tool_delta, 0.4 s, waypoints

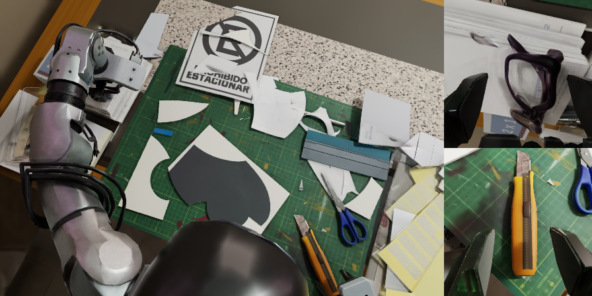R 207 664 -60, -25 72 65, 94 1 34, 47. L -247 638 341, -10 99 11, -25 8 -97, 70. Camera 718, 0 96 29, 100 0 0

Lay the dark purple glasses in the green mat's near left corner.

R500500500500500500499 L500501503499500500430
